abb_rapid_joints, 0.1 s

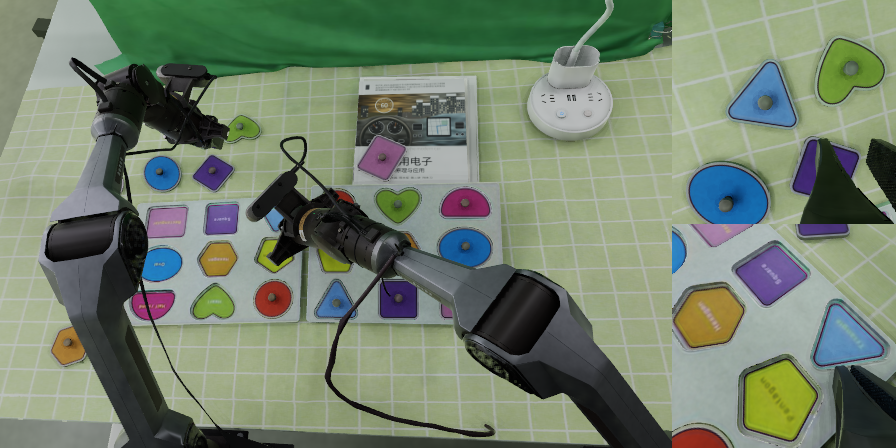R joints 54 138 -107 -1 24 1, 366 193 26, 38 51 -77, 80 -59 0, 4. L joints 9 129 -112 -11 64 27, 510 342 59, 25 -15 -96, -24 -97 9, 30. Camera 1 -5 837, 41 13 -90, 6 -99 -12
T_ROB_R: MoveAbsJ [53.6,137.5,-106.7,-1.5,23.5,0.5], vmax, fine, tool0;
T_ROB_R: g_MoveTo 4.5;
T_ROB_L: MoveAbsJ [9.2,128.7,-111.6,-10.9,63.6,26.6], vmax, fine, tool0;
T_ROB_L: g_MoveTo 30.4;

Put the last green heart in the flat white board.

T_ROB_R: MoveAbsJ [53.3,138.0,-106.6,-0.5,24.5,0.2], vmax, fine, tool0;
T_ROB_R: g_MoveTo 4.3;
T_ROB_L: MoveAbsJ [5.3,139.2,-126.8,-10.0,62.3,34.1], vmax, fine, tool0;
T_ROB_L: g_MoveTo 32.1;
